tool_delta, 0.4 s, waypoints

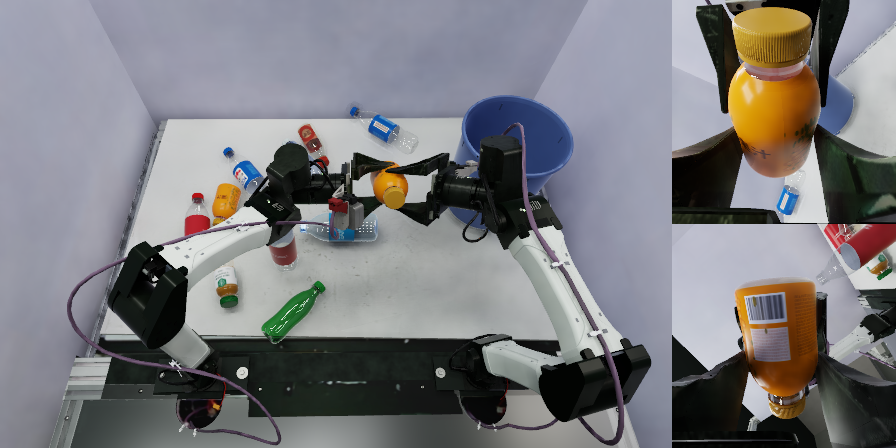R 106 607 437, -84 35 42, 3 80 -60, 62. L 102 627 467, 100 -4 -2, 2 84 -54, 63. Camera 951, 0 86 51, 100 0 0

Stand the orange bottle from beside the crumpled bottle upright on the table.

R500500500500500500524 L502498500501500500460
